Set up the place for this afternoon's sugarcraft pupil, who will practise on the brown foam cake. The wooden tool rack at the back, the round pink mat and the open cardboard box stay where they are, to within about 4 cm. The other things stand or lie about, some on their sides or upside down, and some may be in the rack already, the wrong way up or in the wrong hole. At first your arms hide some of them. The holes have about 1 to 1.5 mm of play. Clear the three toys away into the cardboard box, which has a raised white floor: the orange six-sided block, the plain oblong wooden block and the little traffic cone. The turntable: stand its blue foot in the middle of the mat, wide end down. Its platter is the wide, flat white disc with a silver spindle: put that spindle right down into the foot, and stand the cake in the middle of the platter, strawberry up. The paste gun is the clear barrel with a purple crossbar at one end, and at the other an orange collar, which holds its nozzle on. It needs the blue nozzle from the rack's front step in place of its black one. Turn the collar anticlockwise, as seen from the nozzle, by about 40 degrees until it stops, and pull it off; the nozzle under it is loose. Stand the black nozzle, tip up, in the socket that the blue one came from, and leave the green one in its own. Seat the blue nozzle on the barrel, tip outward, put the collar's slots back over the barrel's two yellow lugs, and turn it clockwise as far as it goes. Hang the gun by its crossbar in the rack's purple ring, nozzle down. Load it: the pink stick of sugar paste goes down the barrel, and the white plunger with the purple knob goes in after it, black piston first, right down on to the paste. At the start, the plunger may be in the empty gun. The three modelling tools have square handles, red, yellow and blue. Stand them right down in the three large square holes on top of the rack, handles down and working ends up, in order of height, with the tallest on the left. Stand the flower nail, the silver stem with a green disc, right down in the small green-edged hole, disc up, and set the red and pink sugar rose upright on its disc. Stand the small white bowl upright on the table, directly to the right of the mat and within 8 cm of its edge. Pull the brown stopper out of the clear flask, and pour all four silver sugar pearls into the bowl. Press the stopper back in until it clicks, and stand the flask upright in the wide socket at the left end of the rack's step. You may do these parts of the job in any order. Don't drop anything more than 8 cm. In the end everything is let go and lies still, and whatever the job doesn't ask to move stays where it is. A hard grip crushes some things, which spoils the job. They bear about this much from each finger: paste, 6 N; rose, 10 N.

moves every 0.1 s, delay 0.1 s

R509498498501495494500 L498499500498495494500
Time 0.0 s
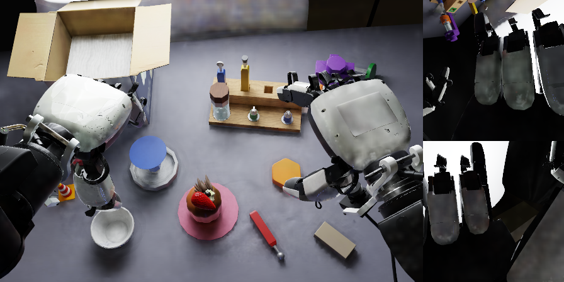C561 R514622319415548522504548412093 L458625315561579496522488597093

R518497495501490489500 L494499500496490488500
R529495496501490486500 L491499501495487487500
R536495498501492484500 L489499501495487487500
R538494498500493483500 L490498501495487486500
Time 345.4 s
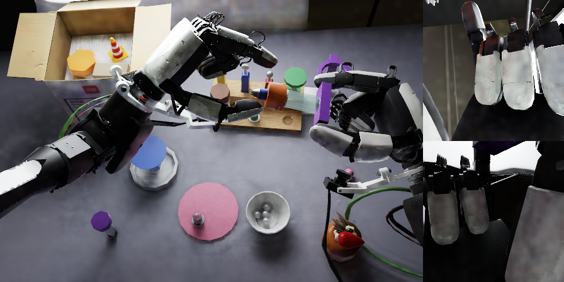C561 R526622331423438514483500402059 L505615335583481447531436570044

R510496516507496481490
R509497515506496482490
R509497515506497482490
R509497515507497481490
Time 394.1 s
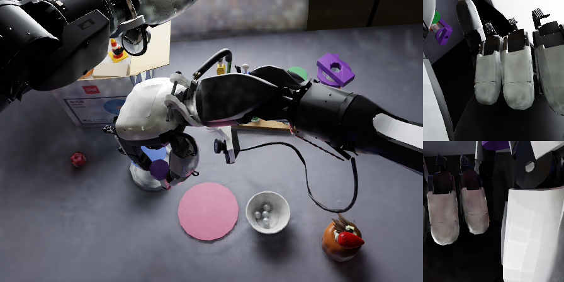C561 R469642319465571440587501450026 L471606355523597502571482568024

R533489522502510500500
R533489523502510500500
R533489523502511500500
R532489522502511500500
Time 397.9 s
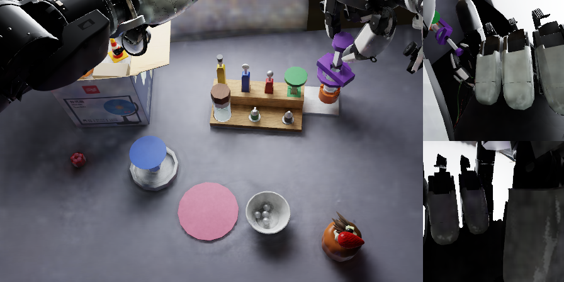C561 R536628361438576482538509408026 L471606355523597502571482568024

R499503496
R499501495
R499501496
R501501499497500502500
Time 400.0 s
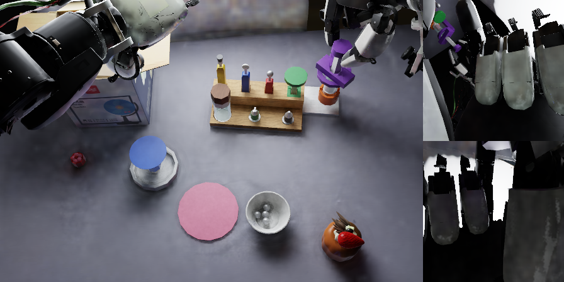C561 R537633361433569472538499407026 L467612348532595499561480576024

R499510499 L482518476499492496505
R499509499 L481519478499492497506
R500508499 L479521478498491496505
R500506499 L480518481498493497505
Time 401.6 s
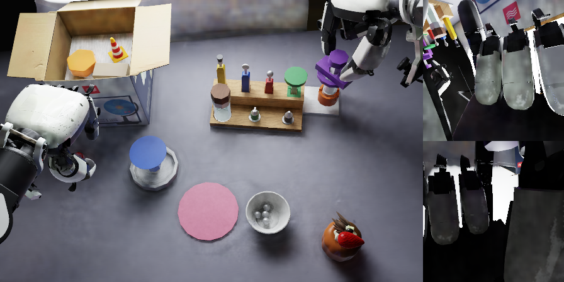C561 R537637361434570472537497407037 L439643327565575509504484599030

R502478494500499503500 L482519503497492497505
R512474488499499503500 L480522506496488492500
R524472485499499505500 L476526508495488492500
R527475486500500505500 L480522509496490494500
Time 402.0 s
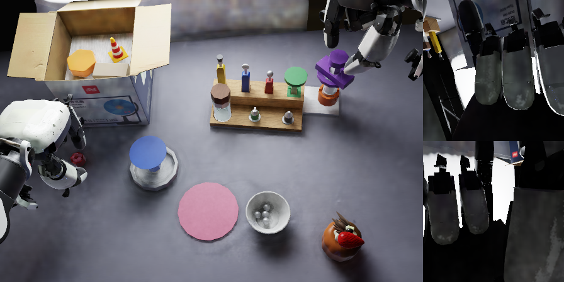C561 R537628357432567470539498408037 L432652329570569514489491599032

R527482486499501504500 L484517509498492496500
R520488489499501503500 L489513506498494497500
R510493494 L491511506498495497500
R503497498 L492510507498495496500
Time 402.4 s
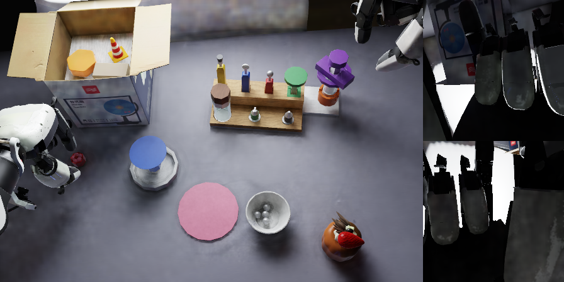C561 R546622353429564471538499407037 L427658332573566520478495597032

R499498499 L492509507498495497500
R498499499 L493508506499496498500
R498499500 L495506505499497498500
L495506504499498498500
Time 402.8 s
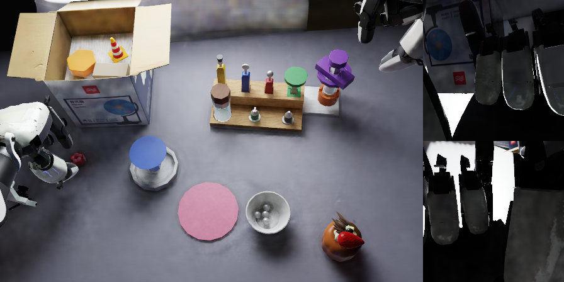C561 R546622353428563471538499407037 L424661334574563523472498596032

L495506504499497498500
L495506503499497499500
L497505502
L499503501
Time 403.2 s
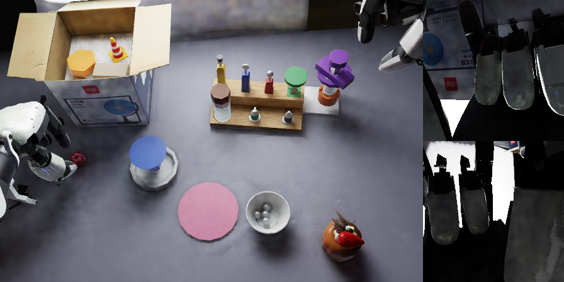C561 R546622353428563471538499407037 L423662336575561525469499595032

hold
hold
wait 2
L503506501
L505512502
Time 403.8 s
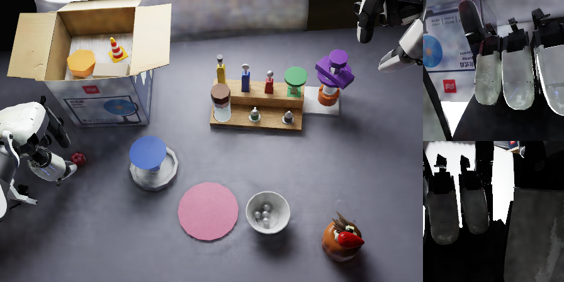C561 R546622353428563470538500407037 L422663336575561525468499595032

L508517503500501499500
L508518503
L504511502
L501505501500500500495
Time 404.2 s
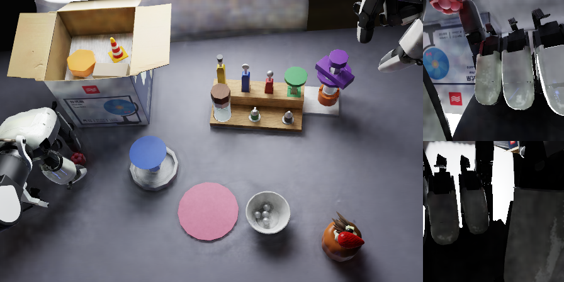C561 R546622353428563470538500407037 L425669337576561524469501595032

L500503501500500500495
L500503500500500500495
L500502500500501501495
L500502500500501501495
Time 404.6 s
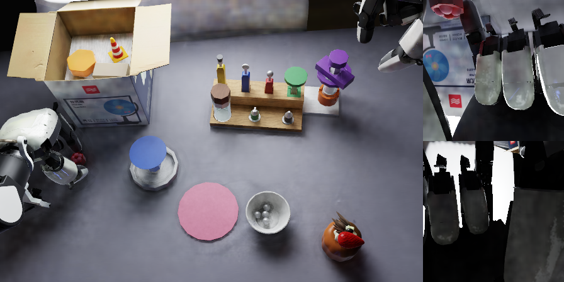C561 R546622353428563470538500407037 L425669337576560524469501595031

L500502500500500501495
L500502501501500501495
L500502501501500501495
L499502501501500501495
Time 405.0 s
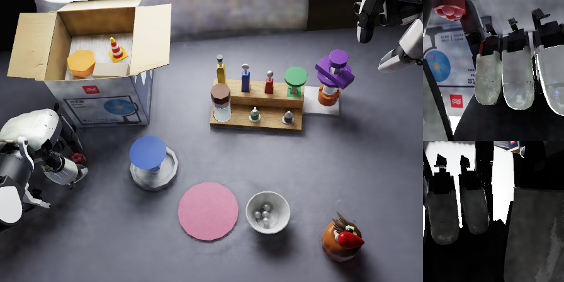C561 R546622353428563470538500407037 L425670337576560524469501595027

L500502501500500501495
L500502501500500501495
L500501501500500501495
L500501501500500500495
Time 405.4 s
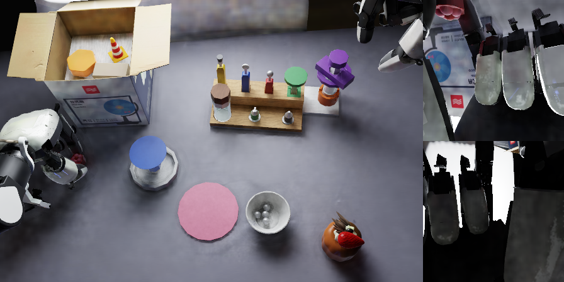C561 R546622353428563470538500407037 L425670337576561523470501595022

L500501501501500500495
hold
hold
hold
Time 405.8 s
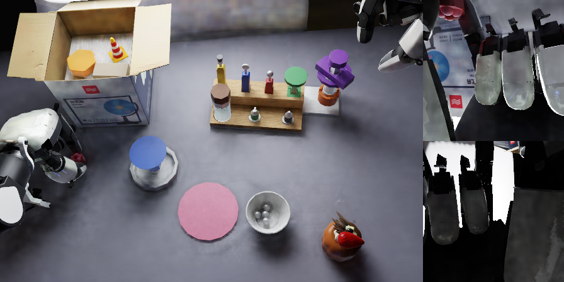C561 R546622353428563470538500407037 L425670337576560524469500595020

hold
L500497500
L500494500
L500486499
L500480499
L500484499
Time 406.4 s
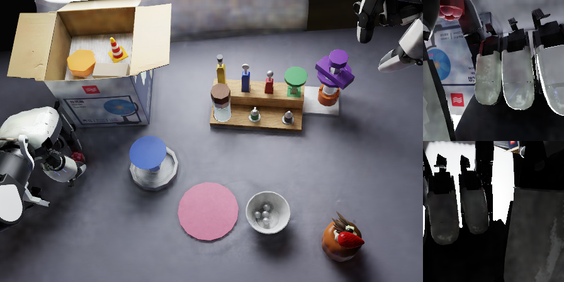C561 R546622353428563470538500407037 L425668337575561523470500595020

L500492499
L500497499
L502499498
L501499499
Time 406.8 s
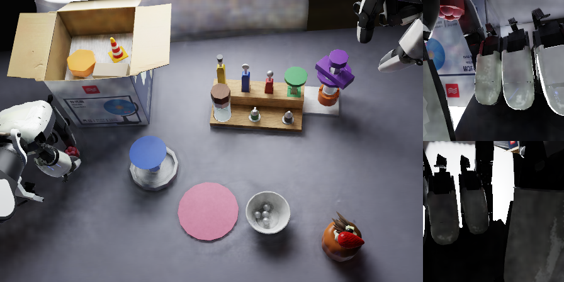C561 R546622353428563470538500407037 L424665338575561525469499595020

L501499499
hold
hold
hold
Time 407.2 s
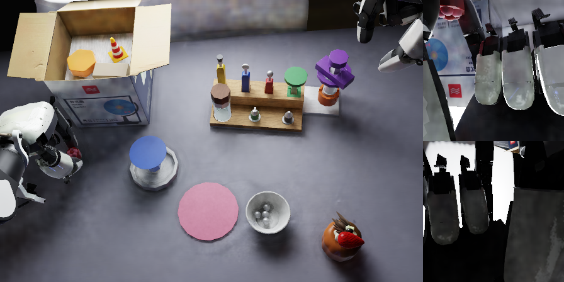C561 R546622353428563470538500407037 L425665337576561524470500595020

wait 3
L506481490500504500500
L512462481500509500500
L522452481501512500500
L529454484501512501500
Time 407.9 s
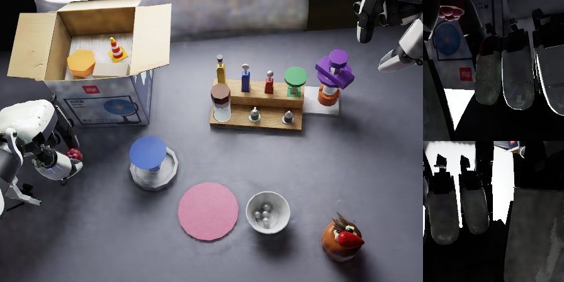C561 R546622353428563470538500407037 L428656333577561518477501597020

L542462489500512499500
L553468493499512497500
L552476498499510496500
L546481502500507495500
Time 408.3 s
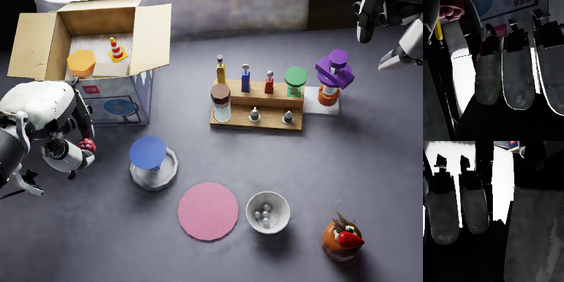C561 R546622353428563470538500407037 L442642330577564506493499600020

L541485504500506497500
L541487506500507498500
L542489507500507497500
L541491507500506498500
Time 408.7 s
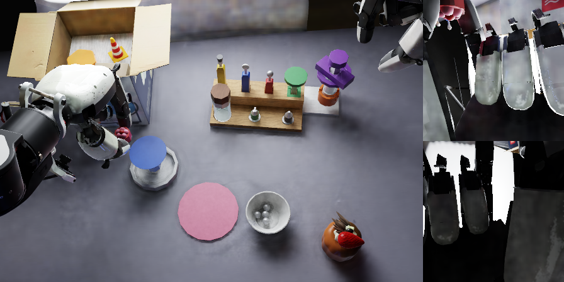C561 R546622353428563470538500407037 L457636330578562498503499600020

L539493509500506499500
L538495511499506499500
L538495512500506499500
L538496513500506499500
